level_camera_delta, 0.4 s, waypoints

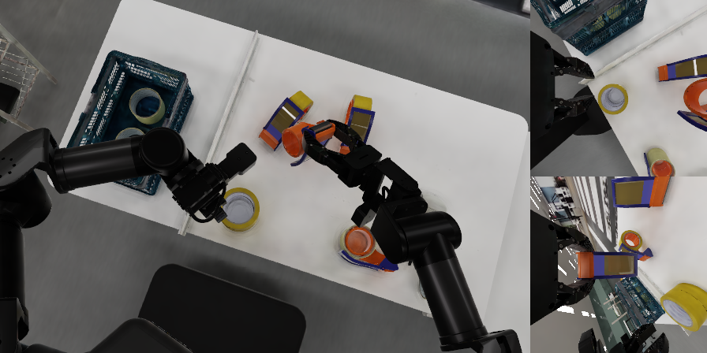R 127 1035 300, -60 40 69, -79 -40 -46, 60. L -114 1133 148, 0 100 0, 66 0 -75, 42. Camera 1293, 1 98 19, 100 -1 0

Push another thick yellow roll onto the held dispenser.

R500500500500500500459 L532531531500500500499
